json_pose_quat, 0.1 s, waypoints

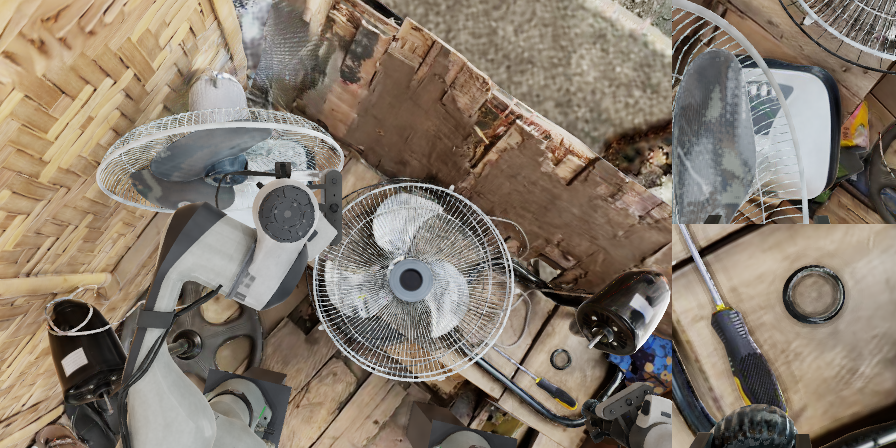R 207 -549 167, 9 10 -99, 65 -76 -2, 41. L 483 251 502, 18 15 -97, -95 -22 -21, 45. Camera 330 120 1469, 14 3 -99, 22 -98 0
{"right": {"position": [0.207, -0.549, 0.167], "rotation": [0.032, -0.937, -0.343, -0.058], "gripper": 0.041}, "left": {"position": [0.483, 0.251, 0.502], "rotation": [0.117, -0.780, 0.614, -0.024], "gripper": 0.045}}

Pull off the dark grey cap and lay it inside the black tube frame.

{"right": {"position": [0.236, -0.560, 0.128], "rotation": [0.023, -0.959, -0.277, -0.056], "gripper": 0.001}, "left": {"position": [0.524, 0.260, 0.495], "rotation": [0.120, -0.778, 0.617, -0.010], "gripper": 0.044}}
